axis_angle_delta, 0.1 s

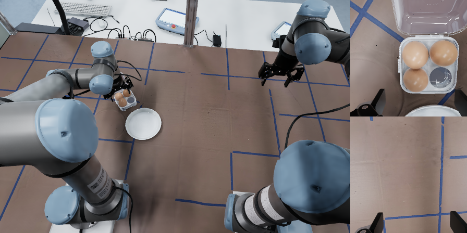R 515 -354 285, -11 -5 -99, -4 -100 6, 88. L 517 326 95, 0 -1 -100, 59 -81 0, 88. Camera -18 12 933, 47 3 -88, 9 -100 1

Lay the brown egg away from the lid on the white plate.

left position: -0.2 0.3 -0.7; rotation: 0.03 -0.09 1.00 1.3
